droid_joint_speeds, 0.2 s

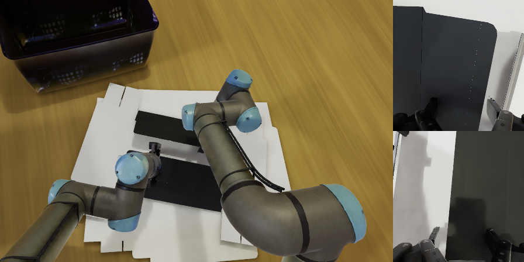R joints -84 -120 -89 -76 107 105, 589 -233 85, -27 26 -93, 94 -14 -31, 67. L joints -103 -103 -125 -17 80 85, 506 -69 112, 38 -27 -89, 90 -11 42, 70. Camera 136 -5 1114, 43 -18 -88, -8 -98 16

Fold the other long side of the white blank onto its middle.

[0.01, 0.00, -0.12, 0.12, 0.00, 0.01, 0.23, 0.04, -0.15, 0.02, 0.14, -0.06, 0.02, 0.20]
